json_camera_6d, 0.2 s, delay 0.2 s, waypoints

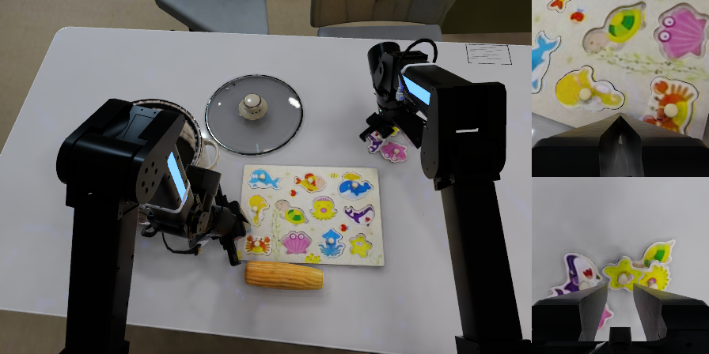R 290 -117 966, 31 29 91, 76 -65 -5, 29. L -39 101 886, 51 18 84, 26 90 -35, 0. Camera 850, -6 -46 -89
{"right": {"position": [0.290, -0.117, 0.966], "rotation": [-0.570, -0.706, 0.420, 0.762, -0.646, -0.051], "gripper": 0.029}, "left": {"position": [-0.039, 0.101, 0.886], "rotation": [0.823, -0.396, -0.408, 0.260, 0.900, -0.350], "gripper": 0.000}}

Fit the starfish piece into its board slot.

{"right": {"position": [0.291, -0.124, 0.977], "rotation": [-0.624, -0.716, 0.314, 0.740, -0.670, -0.056], "gripper": 0.029}, "left": {"position": [-0.050, 0.115, 0.890], "rotation": [0.846, -0.403, -0.349, 0.268, 0.888, -0.374], "gripper": 0.000}}
